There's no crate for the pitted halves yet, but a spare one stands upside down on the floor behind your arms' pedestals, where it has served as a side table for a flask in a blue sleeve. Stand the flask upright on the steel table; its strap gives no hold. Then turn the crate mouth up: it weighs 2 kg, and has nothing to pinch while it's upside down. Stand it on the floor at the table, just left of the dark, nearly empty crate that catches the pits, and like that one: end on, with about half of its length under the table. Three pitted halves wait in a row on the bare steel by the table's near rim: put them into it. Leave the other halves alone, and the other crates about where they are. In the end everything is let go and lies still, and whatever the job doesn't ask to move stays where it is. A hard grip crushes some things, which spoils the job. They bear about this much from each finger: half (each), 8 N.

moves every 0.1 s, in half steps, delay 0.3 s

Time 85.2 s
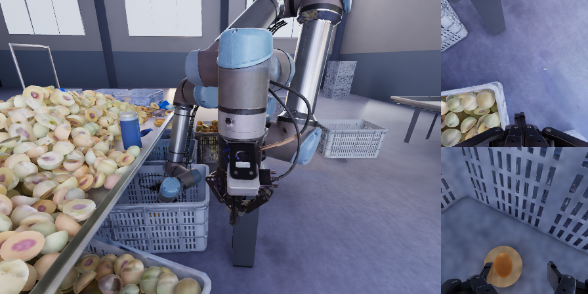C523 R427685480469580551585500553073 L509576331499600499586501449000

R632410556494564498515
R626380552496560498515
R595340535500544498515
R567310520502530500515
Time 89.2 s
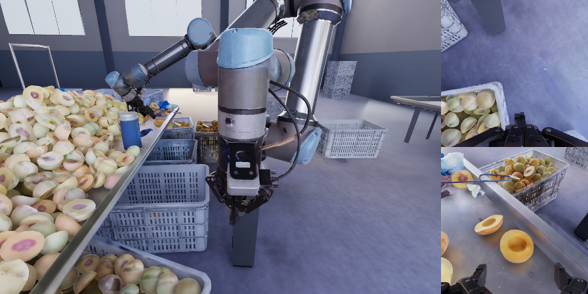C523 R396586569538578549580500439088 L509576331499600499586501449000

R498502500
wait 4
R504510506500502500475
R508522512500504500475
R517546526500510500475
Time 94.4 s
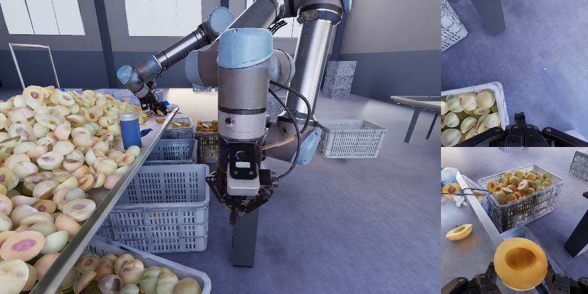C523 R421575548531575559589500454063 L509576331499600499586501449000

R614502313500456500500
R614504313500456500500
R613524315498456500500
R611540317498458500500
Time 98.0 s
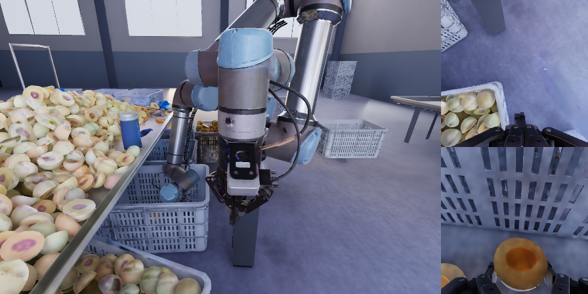C523 R439696489489579560598500519064 L509576331499600499586501449000

R502498500500500500513
R502498500500500500513
R500496500500500500513
R500496498500500500512
R498482496
R498468492
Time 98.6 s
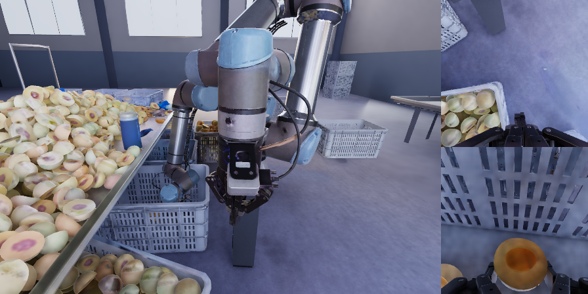C523 R440696489489579561598499518070 L509576331499600499586501449000

R518440495500502500500
R538418497500506500500
R578400508500514500512
R613388519500520500512
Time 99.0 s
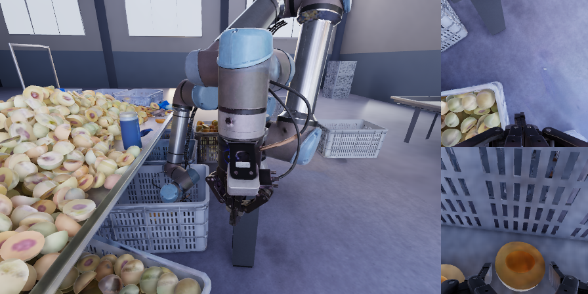C523 R440694489489579561598499518077 L509576331499600499586501449000

R605354519502520500512
R584324513502518500511
R556296506502514500500
R532276501502510500500
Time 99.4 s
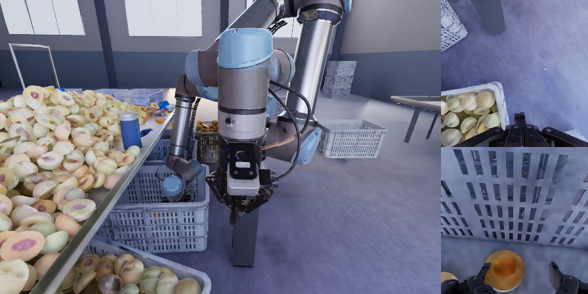C523 R447683489492579561599499514082 L509576331499600499586501449000

R518266497502508500500
R510260496504506500500
R508258494
R506258494
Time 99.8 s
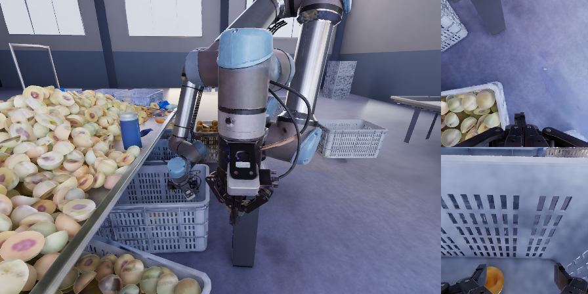C523 R456656490496578562600499507088 L509576331499600499586501449000

R506256492504504500500
R504256492
R500256496
R498256502
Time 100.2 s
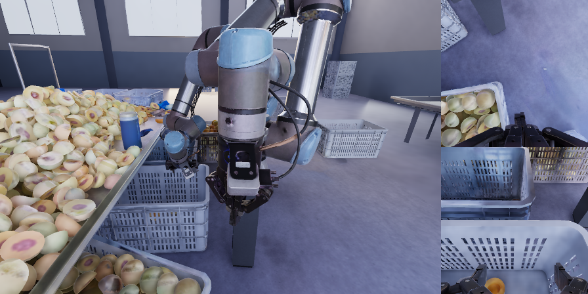C523 R456627489497577564600499505088 L509576331499600499586501449000

R487264526498494498500
R477272547494488496500
R459300587486476492500
R444326622482464489500
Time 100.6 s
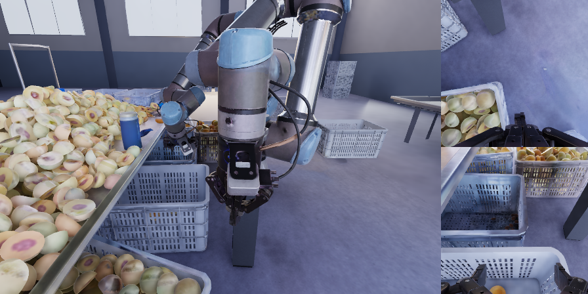C523 R457601488498577564600499504088 L509576331499600499586501449000

R433374656476454485500
R421414678472446485500
R416454693469442483500
R412482701467440483500
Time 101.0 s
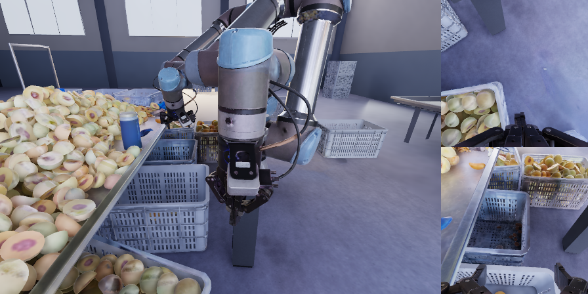C523 R452576497495580560599496513088 L509576331499600499586501449000

R412500705467438483500
R412510707465438483500
R412514707465438483500
R412516707465436483500
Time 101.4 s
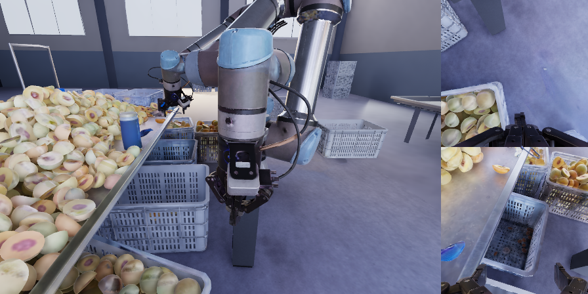C523 R441569522489588545592492539088 L509576331499600499586501449000

R410518707465436483500
R410518709465436483500
R410518709465436483500
R410518709466438485500
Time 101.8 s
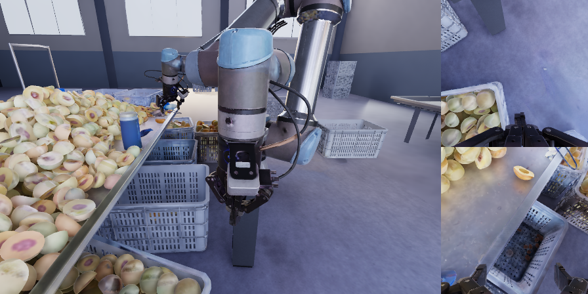C523 R432571544487594530580492560088 L509576331499600499586501449000

R410518711466438485500
R410518711465438483500
R408534693468444485500
R405552675472448485500
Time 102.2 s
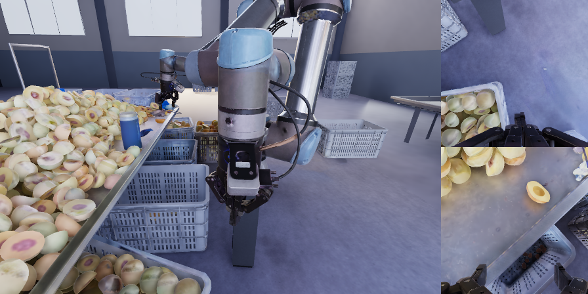C523 R420573571489599511558497581088 L509576331499600499586501449000

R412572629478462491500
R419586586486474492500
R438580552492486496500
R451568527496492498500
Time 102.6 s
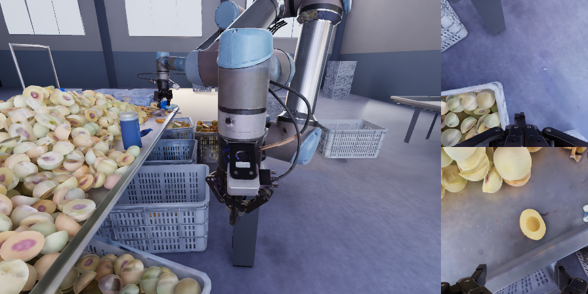C523 R410576591495600497540505591088 L509576331499600499586501449000

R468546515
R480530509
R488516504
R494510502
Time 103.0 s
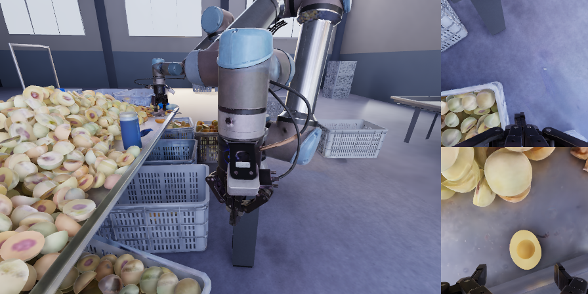C523 R402585599497600492533508594088 L509576331499600499586501449000

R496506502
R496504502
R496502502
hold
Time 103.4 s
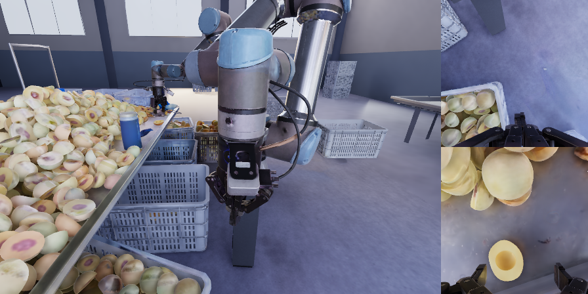C523 R400588599497600492532508594088 L509576331499600499586501449000

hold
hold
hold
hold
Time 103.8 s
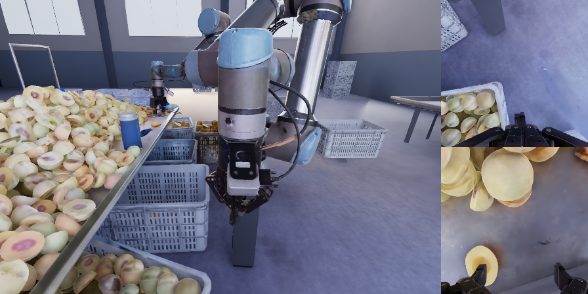C523 R400588600497600492532508594088 L509576331499600499586501449000

hold
R500500490
R499500480
R495500458
R492500438
R490500420
R487500410500502500500
R487498410
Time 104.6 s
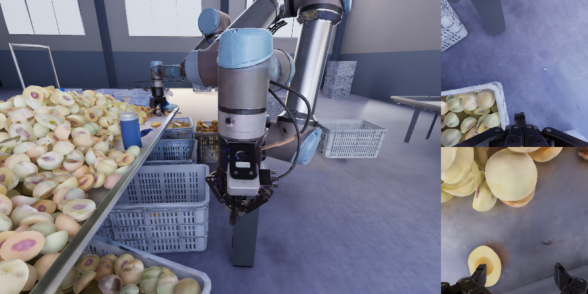C523 R399588597497600492532508594088 L509576331499600499586501449000

R487498412
R490498428
R492498444
R495500464
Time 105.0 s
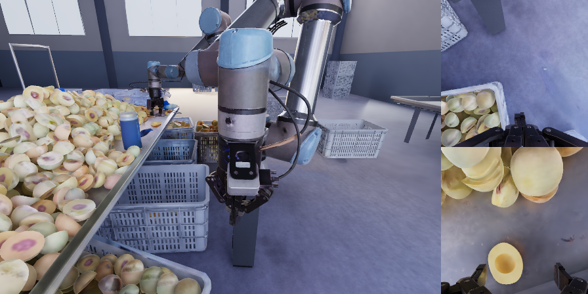C523 R398588588498600492532508594088 L509576331499600499586501449000

R497500478
R498500488
R500500494
hold
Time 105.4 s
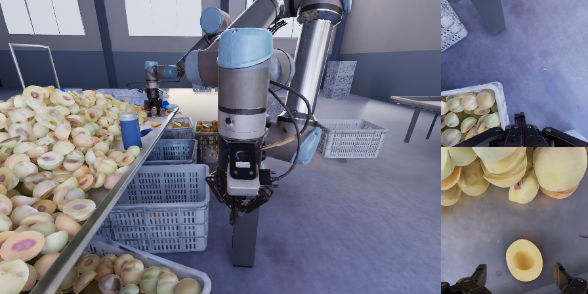C523 R397588580498600492533508594088 L509576331499600499586501449000

hold
hold
hold
hold
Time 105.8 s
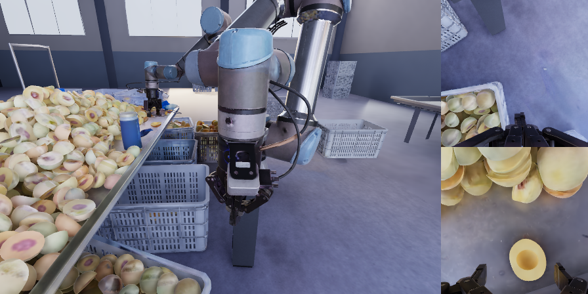C523 R397588579497600492533508594088 L509576331499600499586501449000

R500508502500504500500
R500514502
R500534502500510500500
R500556502500514500500
R500570502498516500500
R502580500498518500500
R500576500498514500500
R500570498500510500500
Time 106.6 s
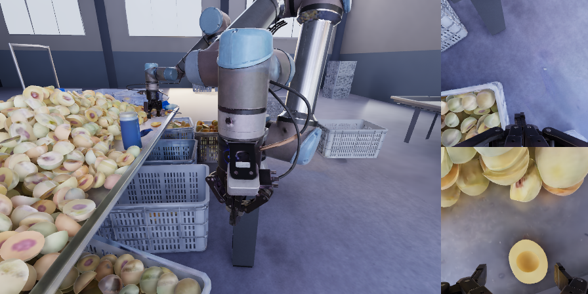C523 R397593579497600492537508593088 L509576331499600499586501449000

R500554498
R500542498
R500528498
R500518500
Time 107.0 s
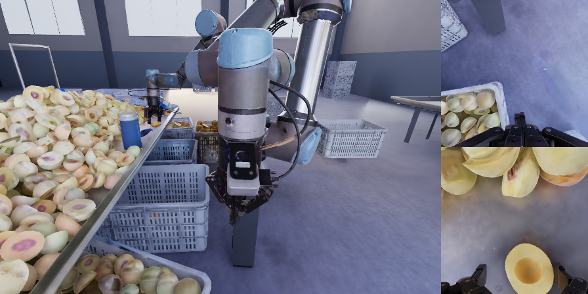C523 R397601579496600492542509590088 L509576331499600499586501449000

R498510496
R498506494
R496500490492500502500
R494492486484500506500
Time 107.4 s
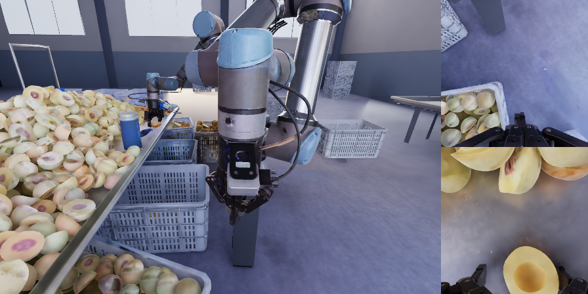C523 R397604579496600492542509590088 L509576331499600499586501449000

R492486484476500511500
R492482484470500513500
R489480480470500515500
R489480480470500515500
